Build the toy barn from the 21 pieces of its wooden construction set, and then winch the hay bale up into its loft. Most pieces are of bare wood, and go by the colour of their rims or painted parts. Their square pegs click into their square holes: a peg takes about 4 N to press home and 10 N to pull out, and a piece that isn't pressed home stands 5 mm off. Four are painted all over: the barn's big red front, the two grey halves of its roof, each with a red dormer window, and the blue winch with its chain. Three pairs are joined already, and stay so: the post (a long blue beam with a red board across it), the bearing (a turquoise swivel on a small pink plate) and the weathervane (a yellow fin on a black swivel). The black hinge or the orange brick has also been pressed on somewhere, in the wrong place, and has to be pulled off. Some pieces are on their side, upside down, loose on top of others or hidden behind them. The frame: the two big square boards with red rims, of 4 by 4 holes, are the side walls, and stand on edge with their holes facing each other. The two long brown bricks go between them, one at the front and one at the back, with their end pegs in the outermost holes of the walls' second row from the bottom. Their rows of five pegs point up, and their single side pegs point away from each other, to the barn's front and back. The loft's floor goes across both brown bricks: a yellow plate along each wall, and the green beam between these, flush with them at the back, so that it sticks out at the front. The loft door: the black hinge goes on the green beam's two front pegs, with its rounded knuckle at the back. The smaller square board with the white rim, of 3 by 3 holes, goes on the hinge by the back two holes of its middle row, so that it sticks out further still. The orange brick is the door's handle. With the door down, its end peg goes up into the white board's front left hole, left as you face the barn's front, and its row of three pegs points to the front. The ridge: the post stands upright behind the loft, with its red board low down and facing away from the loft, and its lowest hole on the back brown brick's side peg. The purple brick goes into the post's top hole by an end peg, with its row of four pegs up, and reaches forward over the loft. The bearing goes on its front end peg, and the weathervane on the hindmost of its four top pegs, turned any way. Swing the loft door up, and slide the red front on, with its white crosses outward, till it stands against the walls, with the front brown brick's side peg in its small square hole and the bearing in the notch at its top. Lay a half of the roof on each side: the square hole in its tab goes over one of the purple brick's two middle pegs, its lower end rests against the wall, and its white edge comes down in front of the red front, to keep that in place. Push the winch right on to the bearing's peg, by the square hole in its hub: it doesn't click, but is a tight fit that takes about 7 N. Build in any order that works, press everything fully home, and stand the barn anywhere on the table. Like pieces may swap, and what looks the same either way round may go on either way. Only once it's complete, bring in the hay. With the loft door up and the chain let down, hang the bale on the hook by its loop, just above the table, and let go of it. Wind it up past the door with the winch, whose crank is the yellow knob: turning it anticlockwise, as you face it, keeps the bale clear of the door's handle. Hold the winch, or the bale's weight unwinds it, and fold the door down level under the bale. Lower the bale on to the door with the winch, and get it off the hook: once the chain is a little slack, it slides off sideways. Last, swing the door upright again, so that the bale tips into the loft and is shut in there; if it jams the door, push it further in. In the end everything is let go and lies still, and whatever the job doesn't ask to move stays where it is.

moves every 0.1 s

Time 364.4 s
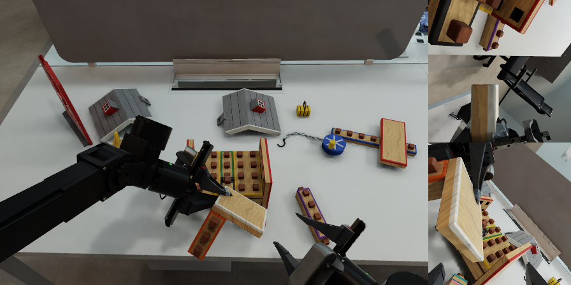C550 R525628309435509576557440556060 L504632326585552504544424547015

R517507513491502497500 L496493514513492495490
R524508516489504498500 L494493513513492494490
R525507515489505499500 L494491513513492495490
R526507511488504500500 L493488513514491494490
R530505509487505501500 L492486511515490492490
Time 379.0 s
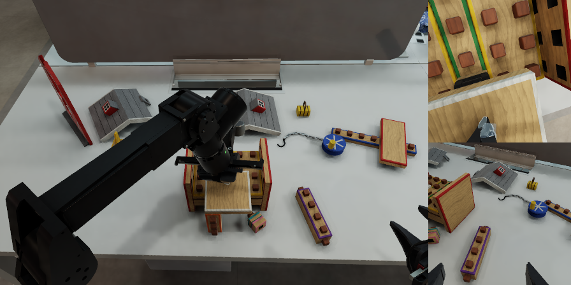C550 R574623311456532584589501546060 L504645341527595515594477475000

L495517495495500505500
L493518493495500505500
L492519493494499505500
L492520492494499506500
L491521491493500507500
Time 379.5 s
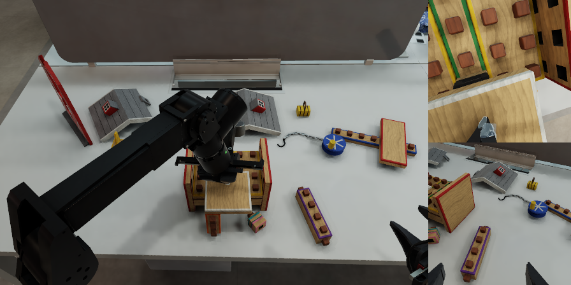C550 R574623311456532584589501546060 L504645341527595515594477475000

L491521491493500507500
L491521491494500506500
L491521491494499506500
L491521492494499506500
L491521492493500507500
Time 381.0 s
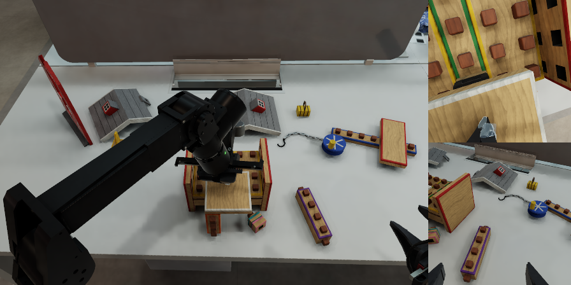C550 R574623311456532584589501546060 L504645341528595516594476475000

L491526492492499507500
L491527492492500507500
L491526491493500507500
L492526491493500507500
L491526491493499507500
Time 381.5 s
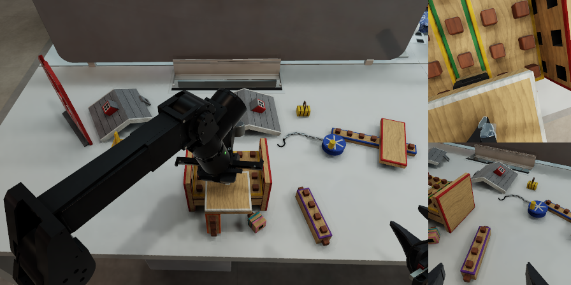C550 R574623311456532584589501546060 L504645341528595516594476475000

L491526491493499507500
L491526492493500507500
L496508497497500504500
L501489503501500500500
L500482502
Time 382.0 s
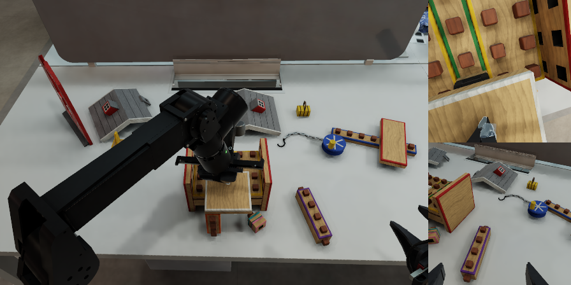C550 R574623311456532584589501546060 L504644341527595515594477475000

L500475501
L499484499
L498497498
L499503499
L500501500
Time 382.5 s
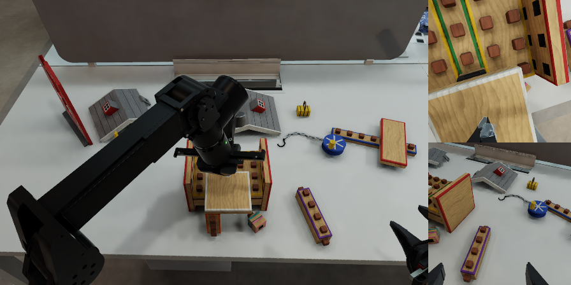C550 R574623311456532584589501546060 L504639342527595516594477475000

hold
hold
hold
hold
R505503504497502500528 L492492503500500498540
R509505509494504501528 L484485506500500496540
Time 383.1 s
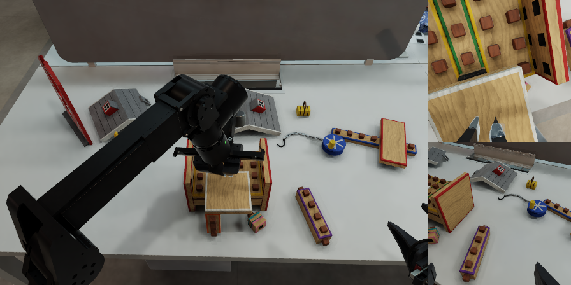C550 R575624312457534584589503545079 L503638342528595515594476475022

R514507514492507501515 L475478508502499494540
R516507516492508500500 L470475508503499492528
R516506515494507499500 L474478507504500492515
R517506517494507499500 L474482506504501491505
R518507519493508499500 L471483505505502491500
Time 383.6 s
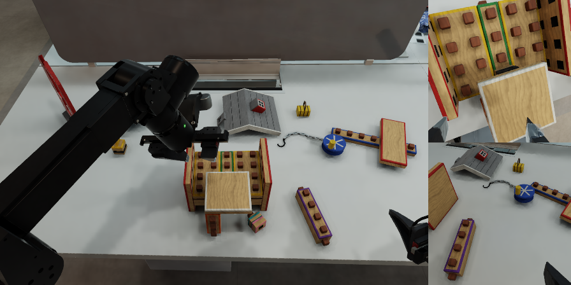C550 R582627319464544583593509536087 L488629345537591519592468476059

R519507520493509499500 L469481505507501490500
R519508521494509499500 L469481503508501491500
R519509521494509499500 L470482501509502491500
R518509521494509499500 L469483500509502491500
R518509522494509499500 L469485497510501491500
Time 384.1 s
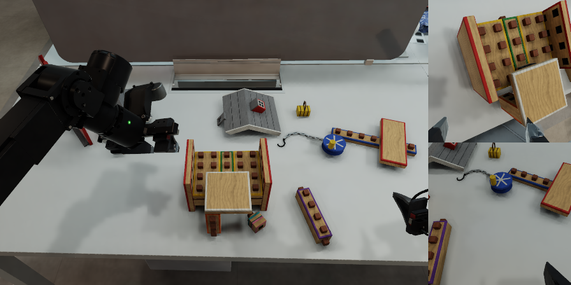C550 R589632329474553581597513523087 L471622346548583529587460473059

R518510522494510499500 L469486494511501492500
R518511522495510498500 L470485494512502492500
R518511522495510498500 L470486492514502493500
R517512523495510498500 L470488489515502493500
R516512522496510498500 L472489488515502494500
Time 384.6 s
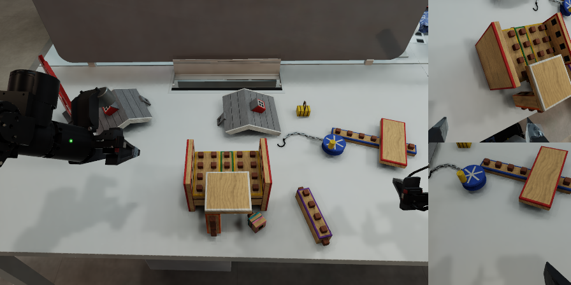C550 R596639339485562577599513509087 L454617341555571544583457466059

R516513523496511497500 L473490486517502495500
R517514525496511497500 L474493483518502496500
R515512522497510497500 L479493485516502497500
R515514523497511497500 L481495484517502499500
R516518526497512497500 L479498480519501500500
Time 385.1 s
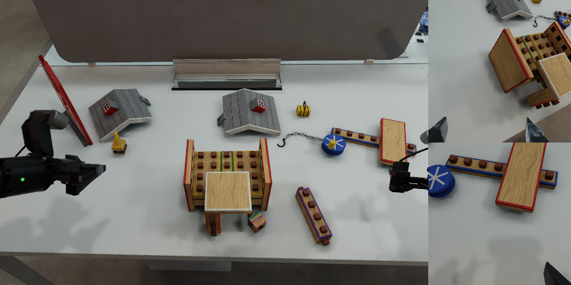C550 R602648349498568573599510493087 L441617332556557560583463457059

R513513519498510497500 L485498485515501500500
R512513519498510497500 L488499486516502501500
R513516525498511496500 L487503482518502502500
R510515519498510497500 L490501485515502502500
R509513516499509497500 L493501488514502503500
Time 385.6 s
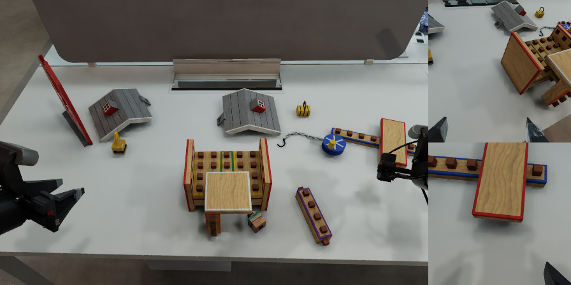C550 R606657358509572568598506480087 L434619324554544572584476452059

R509511517501508496500 L494504488514501503500
R508512516500508496500 L494504488513501503500
R507507512500506497500 L497501492510502503500
R507504510501505498500 L498502493509502503500
R506504508501504498500 L498503494509501503500
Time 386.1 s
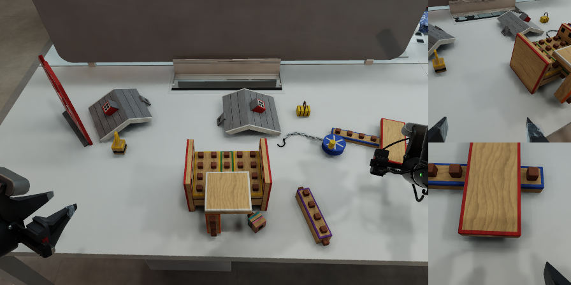C550 R608663364516573566596503472087 L431622319550536578586488450059

R505504506501504498500 L499503494508501502500
R504502506501504498500 L499501495507501502500
R504501506501503498500 L499501496507502502500
R504502506501503498500 L499502496507502502500
R505502505501503498500 L500502495506502502500
